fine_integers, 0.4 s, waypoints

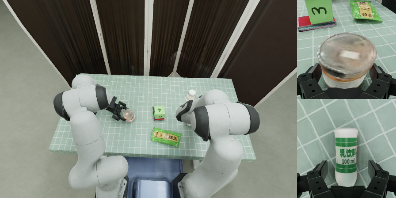R 434 -282 41, 12 -4 -99, -44 -90 -2, 64. L 447 205 38, -21 -84 -49, -97 24 1, 74. Camera -126 46 1135, 55 0 -83, 4 -100 2
43411,-28220,4090,30390,-7110,2035,6368,44654,20464,3846,13501,-17225,7799,7382

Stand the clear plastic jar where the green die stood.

44447,-28453,2501,30185,-7232,2141,1220,44970,20261,3099,13518,-17257,7793,8498
